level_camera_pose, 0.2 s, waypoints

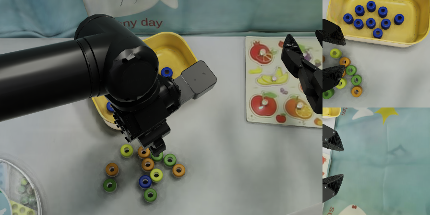R 261 633 392, -15 34 93, 99 0 16, 49. L -31 785 252, -2 99 14, 57 13 -81, 42. Camera 859, 0 93 37, 100 0 0
R565658348485534593599500516049 L492696313498599514557513419042

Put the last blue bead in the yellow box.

R565658348485535593599500516050 L491699307497599510568509427042
